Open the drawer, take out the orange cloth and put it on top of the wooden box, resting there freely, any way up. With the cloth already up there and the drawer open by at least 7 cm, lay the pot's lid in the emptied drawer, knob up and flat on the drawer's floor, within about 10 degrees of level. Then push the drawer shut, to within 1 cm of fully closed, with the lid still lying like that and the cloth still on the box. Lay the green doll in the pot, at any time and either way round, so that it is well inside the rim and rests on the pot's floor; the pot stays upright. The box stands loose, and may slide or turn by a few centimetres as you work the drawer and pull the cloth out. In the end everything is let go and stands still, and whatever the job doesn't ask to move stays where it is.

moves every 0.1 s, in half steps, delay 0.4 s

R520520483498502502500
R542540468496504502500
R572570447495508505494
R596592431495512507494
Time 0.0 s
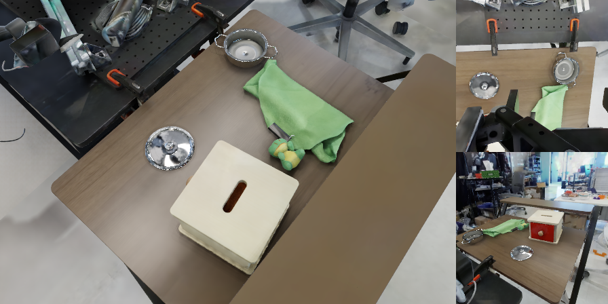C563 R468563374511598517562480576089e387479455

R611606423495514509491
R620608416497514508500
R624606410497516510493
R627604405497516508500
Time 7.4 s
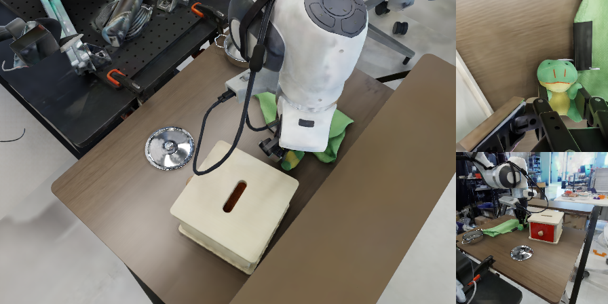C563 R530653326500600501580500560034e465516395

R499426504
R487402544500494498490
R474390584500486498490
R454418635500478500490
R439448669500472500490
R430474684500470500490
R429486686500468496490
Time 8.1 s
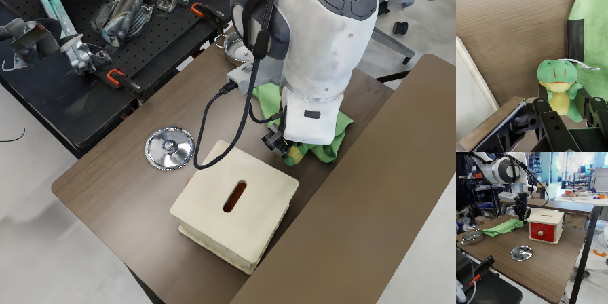C563 R531644328500600500579500561034e463511399

R428490684498466496490
R432486680497466494490
R433482676497466494490
R437480673497468492490
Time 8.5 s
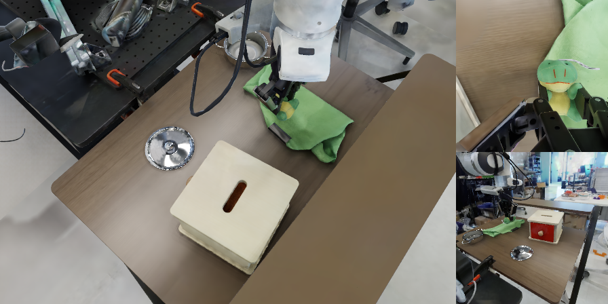C563 R525639348498600501573501569034e458499407

R446480644497472492490
R454480619497478492490
R469480572497488492490
R482482536497494492490
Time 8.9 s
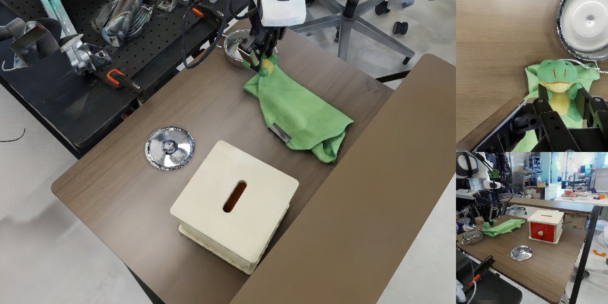C563 R517640374497600501561501579034e452490417

R492484513497498492490
R499486504497500494490
R500490502497500494490
R502490502497500494490
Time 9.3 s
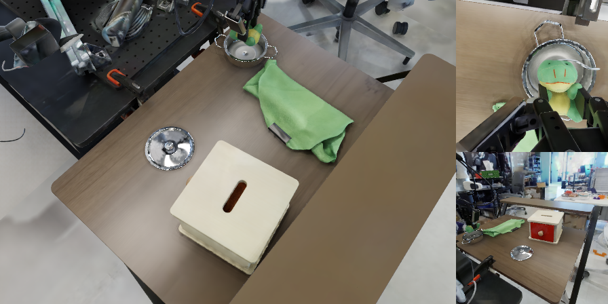C563 R511639392497600502551500586033e447485423

R500492502
R498492502
R498496502
hold
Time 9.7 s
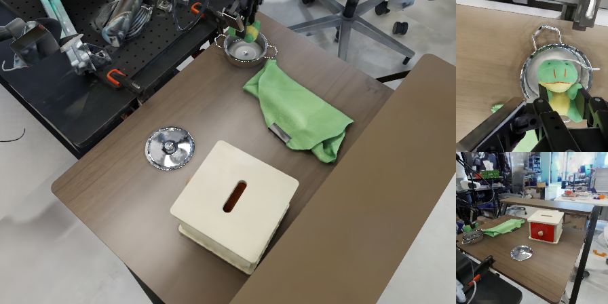C563 R511638392498600501551500586033e446484424

hold
hold
hold
hold
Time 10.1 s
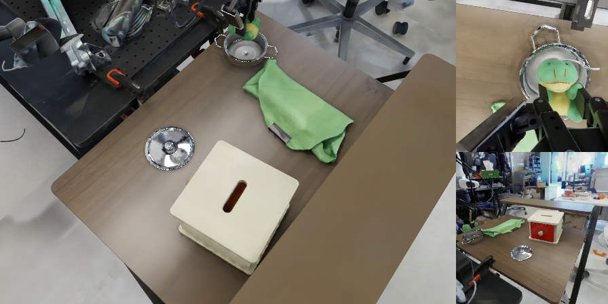C563 R510637393500600500551500586033e444484424

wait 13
R504500498
R504498498
hold
hold
hold
hold
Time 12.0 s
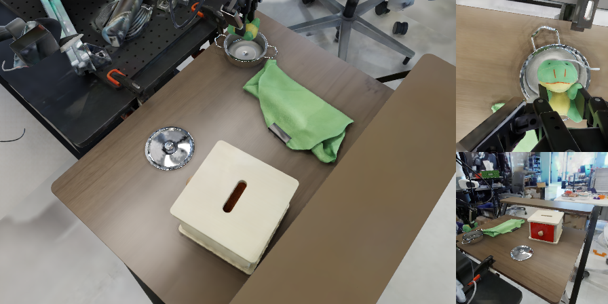C563 R510638393500600500551500586033e444484424

hold
R500522500
R502542502
R502560500
R504570500
R506572499
R506570499
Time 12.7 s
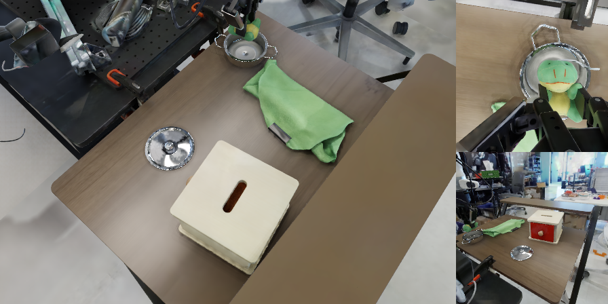C563 R510639392500600500551500586033e446485423

R508550499
R506530497
R508512497
R506500497
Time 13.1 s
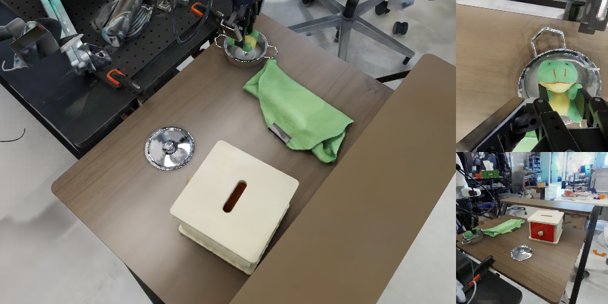C563 R510649393499600500551500586033e452489421

R504496498
R502496500
hold
hold
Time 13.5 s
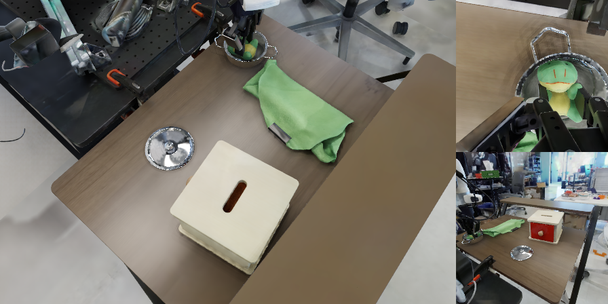C563 R510653393499600500551500586033e456492419

hold
hold
hold
hold
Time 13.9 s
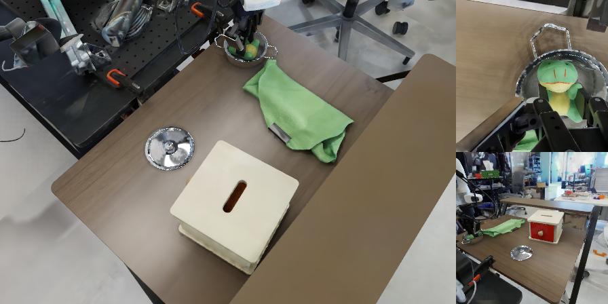C563 R511652392500600500551500586033e456492419

hold
R498498500500498500516
R498498500500498500516
R498498500500498500516
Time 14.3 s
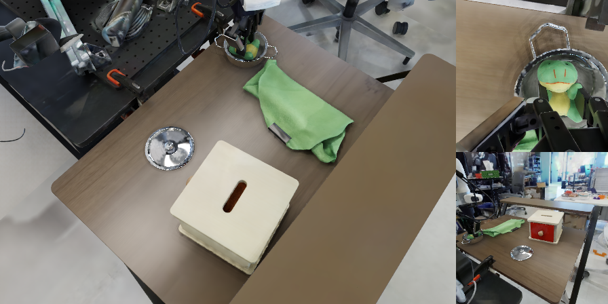C563 R511652392500600500552500585033e456492419

R498498500500498500509
hold
hold
hold
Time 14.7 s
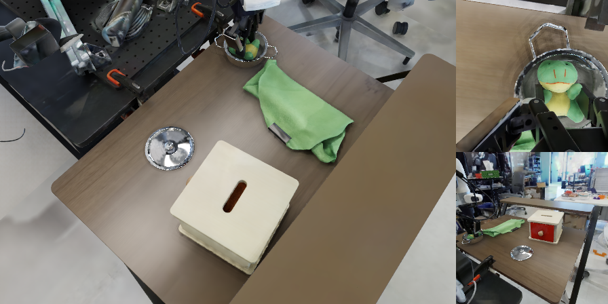C563 R511652392500600500552500585049e456492419

hold
hold
hold
hold
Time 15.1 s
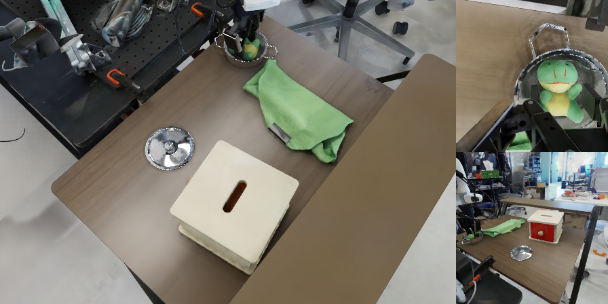C563 R511652392500600500552500586050e456492419

R498466500
R500432500
R486398482
R467374464498500500500
R436402423498500496500
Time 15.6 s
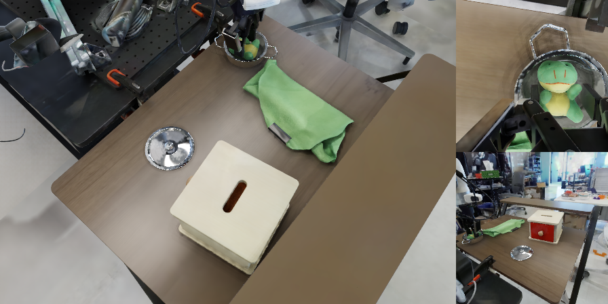C563 R511652392500600500551500586050e454491420

R408438393495500495500
R390474375495500495494
R389498367495500495494
R398506366495500493494
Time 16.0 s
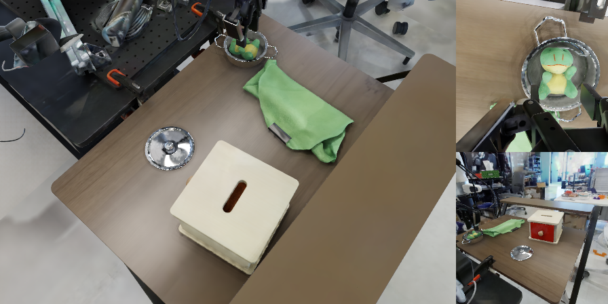C563 R511640389502600499551499586050e447486421

R406506365495500491500
R410506362493500491500
R412508362493498491500
R418518361493498491495
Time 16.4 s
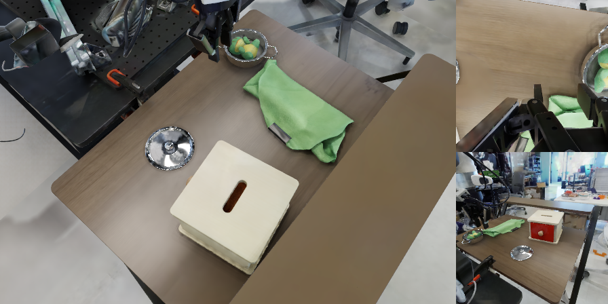C563 R494634368507600497551499586043e436482419

R426526358493498491495
R455552385495498493500
R481576412
R505570447
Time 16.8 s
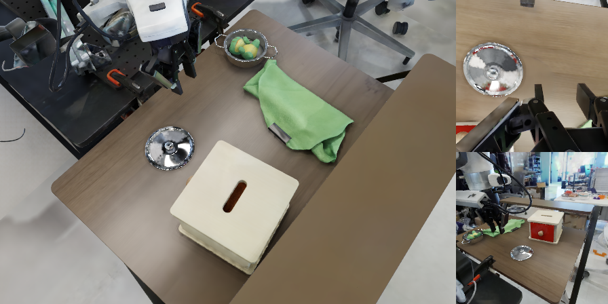C563 R478633348512599493552500586040e431482413

R520556469
R524534479
R520518483
R516512482
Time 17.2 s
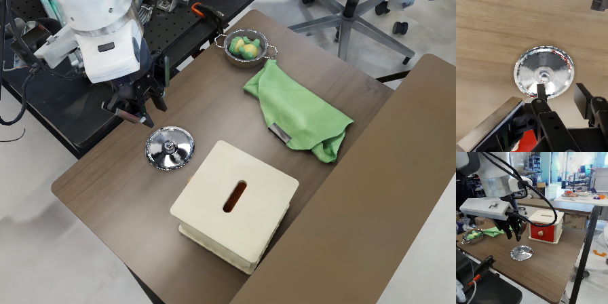C563 R469637336515598491552500586036e430485406

R512510484
R508512487
R505512491
R503508496
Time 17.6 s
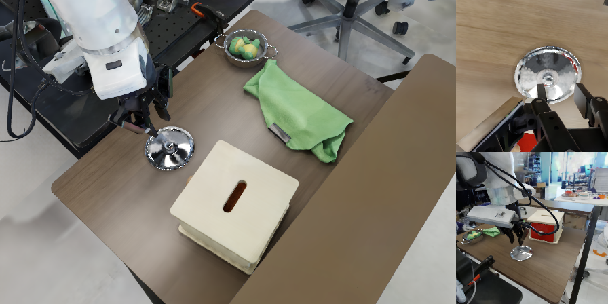C563 R470641334515599491551500586036e432488401

R502504498
hold
hold
R498496502
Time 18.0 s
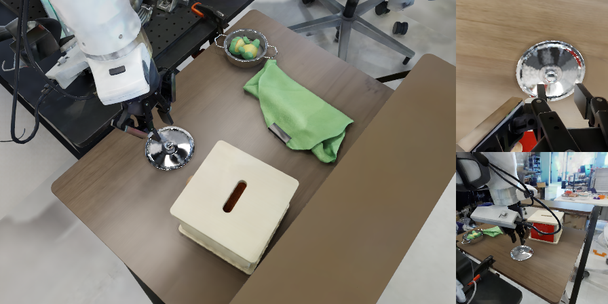C563 R471643332515598491551500586036e432489399

R498496502
R498496502
R498496502
R498496502
R498496502
R498496502
R498496502
R498496502
R498496502
R499498504
R499498504
R499500504
R499500504
hold
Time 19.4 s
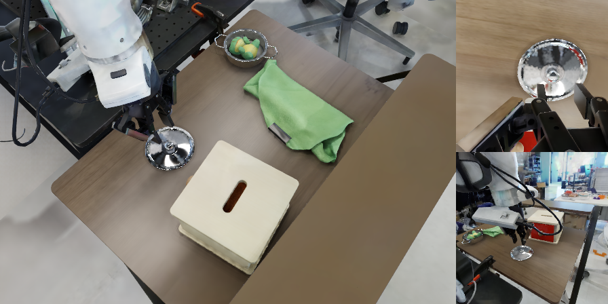C563 R472643332515598491551500586036e433490399

hold
hold
hold
hold
R502520498
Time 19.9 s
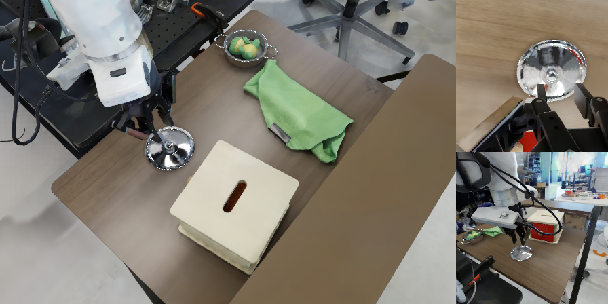C563 R472643332515598491551500586036e433490399

R505536495
R505540493
R505548489
R506550485
R510548483
R512542480
R512540480
R512536480
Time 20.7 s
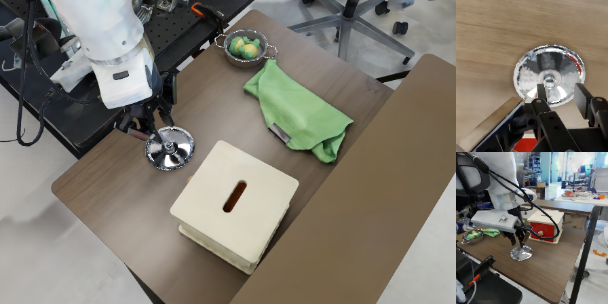C563 R471646334515599492551500586036e433492397

R512536480
R512536482
R510536483
R510530483
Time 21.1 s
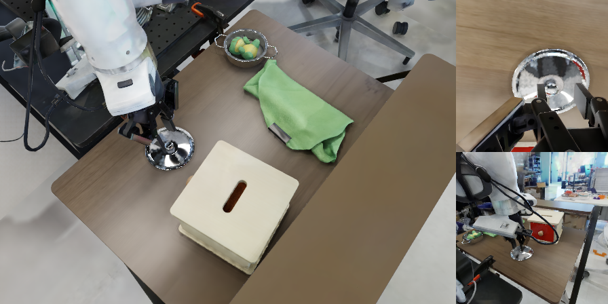C563 R472650333515599492551500586036e434494394

R508526483
R508520485
R508518485
R508516485
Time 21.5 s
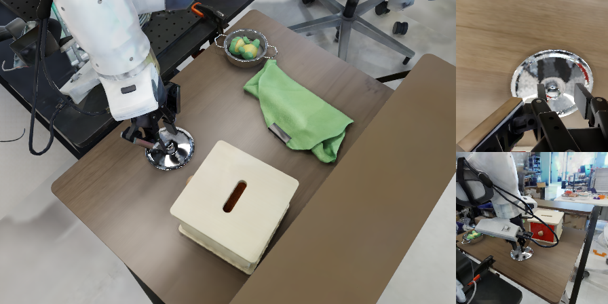C563 R472652333515599492551500586036e435496392

R506516485
R506516487500502500464
R503514492500502500464
R501508496500500500467
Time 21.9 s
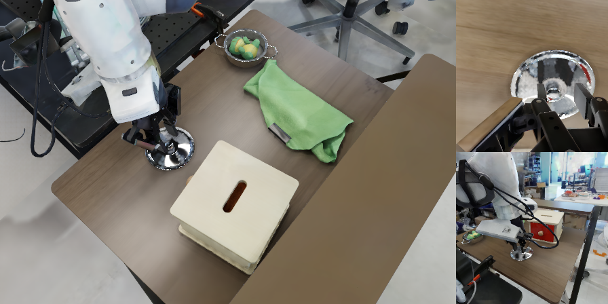C563 R472653333515599492551500586036e435497391

R500502498500500500477
R499502504500500500484
R499502504500500500484
R499502504500500500484
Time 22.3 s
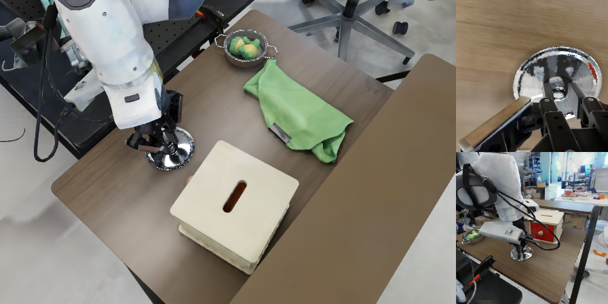C563 R473655331515598491551500586020e436498389

R499502504
R499502504
R499502504
R499502504
R499502504
R499502504
R499502504
R499502504
R499502504
R499502504
R499502504
R499502504
R507480521
R513458539
R530458577
R544458609
R546468609
R538480596
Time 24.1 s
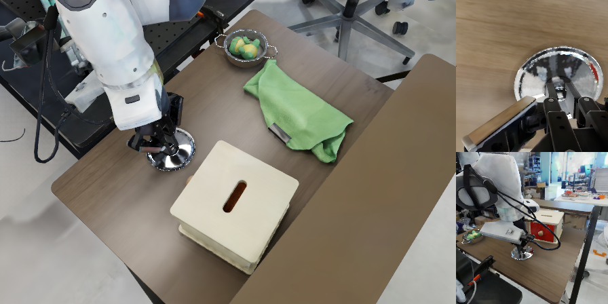C563 R474655331515598491551500586017e436498390

R520494564
R506506535500506500490
R498504514500506500490
R498500502500506500490
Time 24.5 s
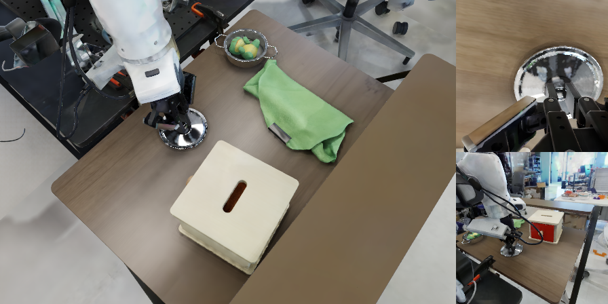C563 R480654344516598492549499587017e439496394

R498498500500508500490
R498498500500508500490
R498498500500506500490
R498498500500506500490
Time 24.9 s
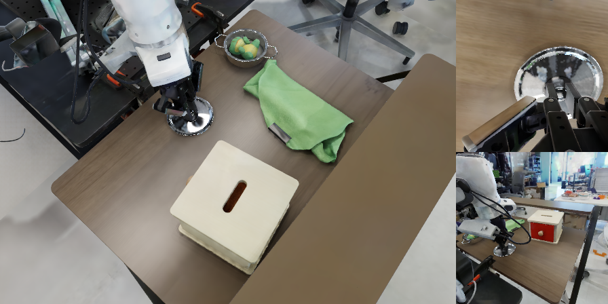C563 R482655350515598492549500587017e441496395

hold
hold
hold
hold
hold
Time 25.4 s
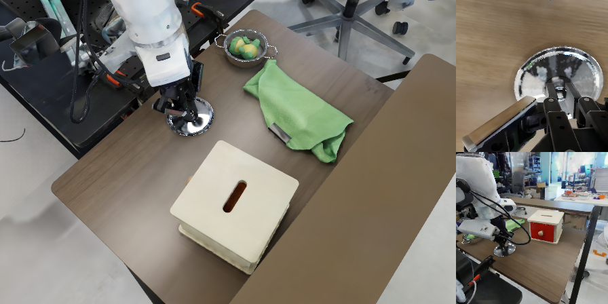C563 R482655350515598491551500586017e441496395

hold
hold
hold
hold
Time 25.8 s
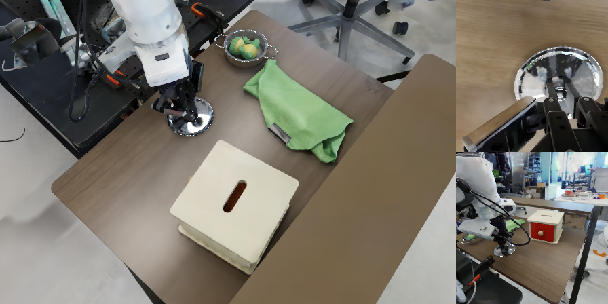C563 R482655350515598491552500586017e441496395

hold
R498498502500500502516
R498498502500500502516
R498498502500500500516
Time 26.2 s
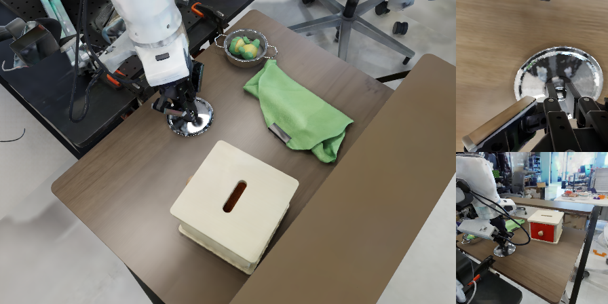C563 R482655350515598491551500586017e441496395

R498498500502500500507
hold
R500496498
R500496498
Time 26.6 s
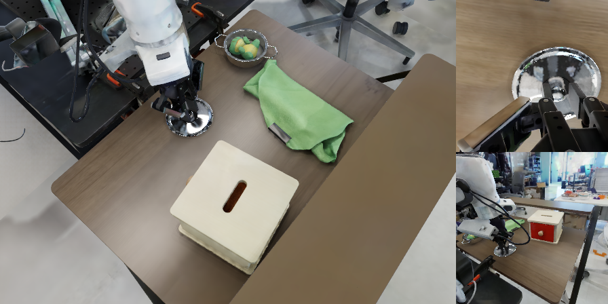C563 R482655350515599491551500586033e441496395

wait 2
R502496500
R504496500
R500460502
R495426505
R486396469495498495505
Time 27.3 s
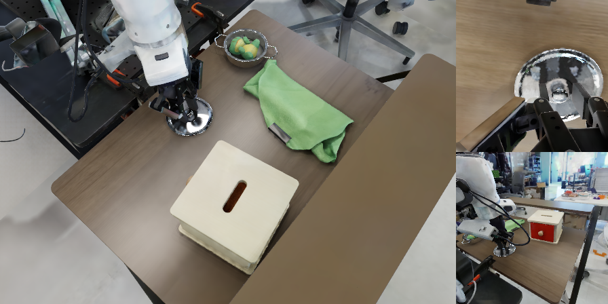C563 R481655350514599491552500586032e441495396

R478378434493500491505
R473384395490500487511
R467400367488498485506
R475418350488496483512
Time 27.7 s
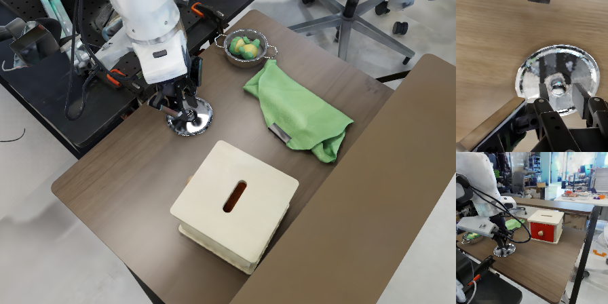C563 R481651349515599492552499586032e439493398

R488432342487496479507
R515452363492496483507
R538470384494496487500
R545492426497496492500
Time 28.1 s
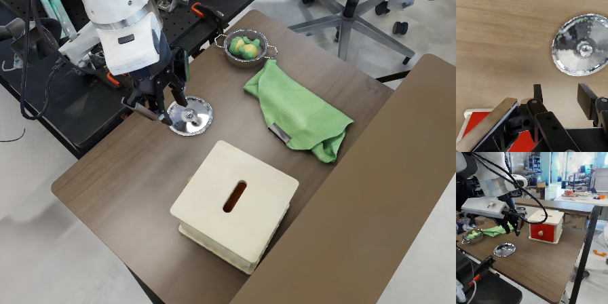C563 R476632332522597486553500585043e429485405

R539510457500496496500
R525522477
R518522486
R517520488
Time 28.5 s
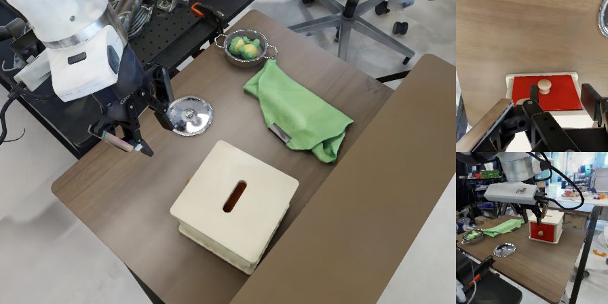C563 R476622315529594482553500585050e425485403

R515516488
R513514488
R507510491
R501506492
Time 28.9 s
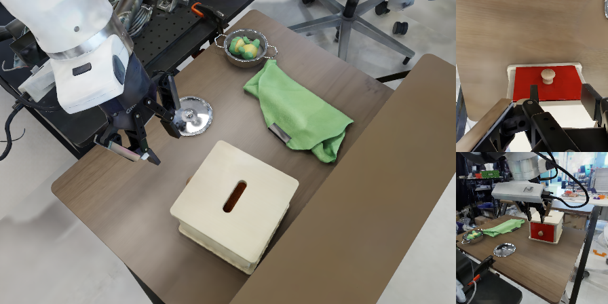C563 R478623313529594483552499585050e425486401

R497502494
R498498498
hold
hold
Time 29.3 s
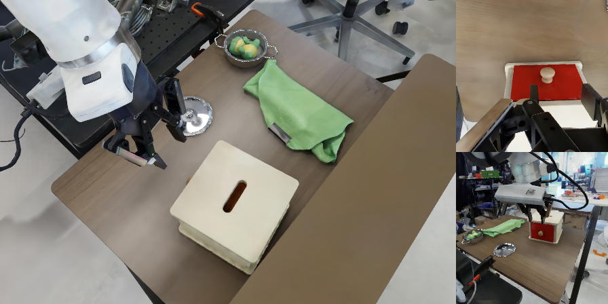C563 R480625312529594484552499586050e426488399

hold
hold
hold
hold
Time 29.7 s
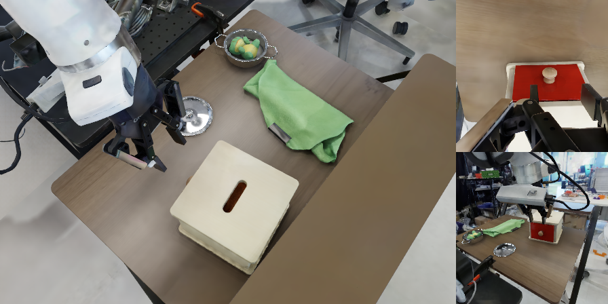C563 R480625312529594483551499586050e427488399

R498498502
R498498502
R499498504
R499498504
R499498504
R499498504
R499498504
R499498504
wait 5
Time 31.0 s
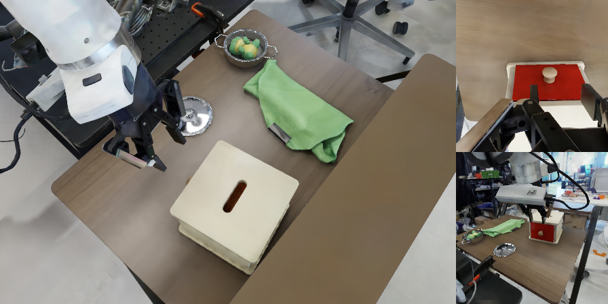C563 R480625312529594483551500586050e427488399

R511528493
R520556485
R524564483
R530576478
R531574472
R532568470
R529554470
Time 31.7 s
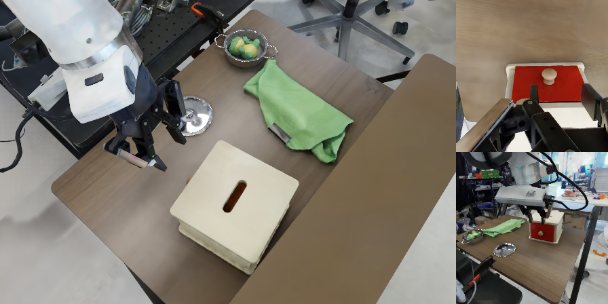C563 R480627312529594483551500586050e427489398

R527546472
R523540473
R521536475
R521536477
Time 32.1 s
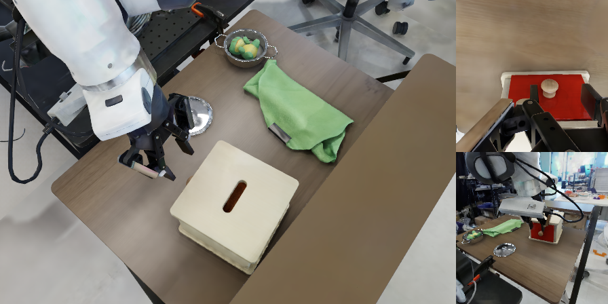C563 R482636311528594483552500586050e430494392

R520534479
R520534479
R520534479
R518530482
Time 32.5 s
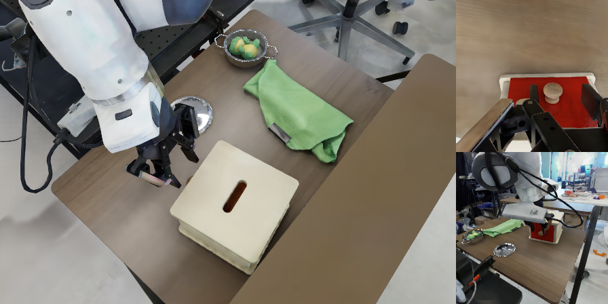C563 R484640310528594483552500586050e431497388

R516524482
R514520484
R512516484
R512514484
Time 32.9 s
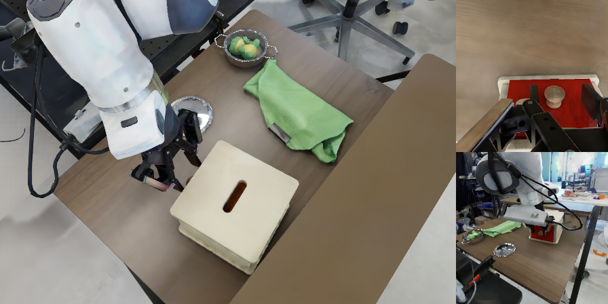C563 R485642309528594483552500586050e432499387

R512514484
R510514487
R507512491500500498460
R503508496500500500460
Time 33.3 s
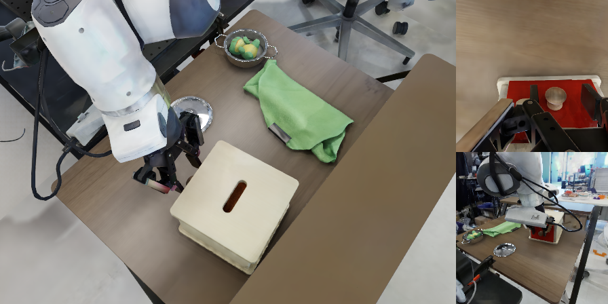C563 R486644309528594483552500586050e432500386

R500502498500500500460
R498498500500500500464
R498494500500500500474
R498494502500500500477
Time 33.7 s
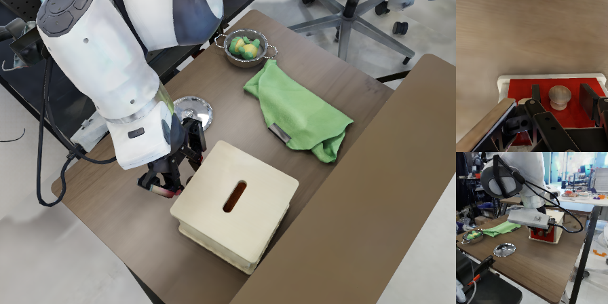C563 R487645307529594483551500586042e433502384

R498494502500500500477
R498494502500500500477
R498494502
R498494502
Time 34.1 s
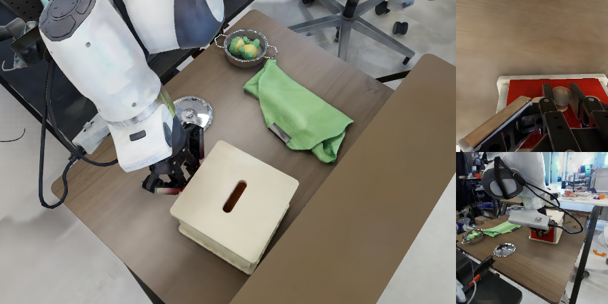C563 R487646307529594483551500586024e433502384

R498494502
R498494502
R498494502
R498494502
R498494502
R498494502
R498494502
R498494502
R498496502
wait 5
R472504516
R442510534
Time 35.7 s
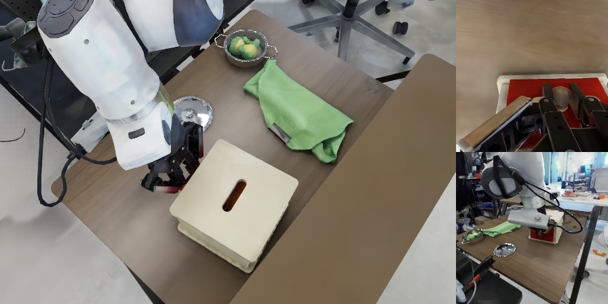C563 R487645307529594483551500586024e432502384

R410510552
R389508564
R388506569
R394502568
R428502549
R460502531
